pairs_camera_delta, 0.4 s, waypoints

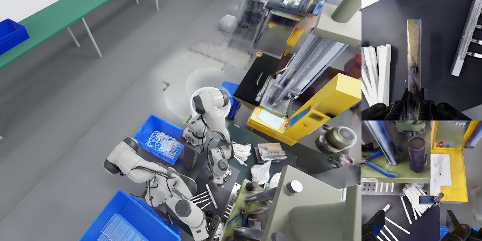R 154 588 924, 41 65 64, -50 75 -44, 88. L 271 446 1361, 2 49 87, -82 51 -27, 16. Camera 1555, 0 -50 -87

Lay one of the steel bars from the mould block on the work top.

R: grip=+1 | L: position x=-12 y=+43 z=+29 rotation rx=-0.5 ry=-0.7 rz=+1.1 grip=-16
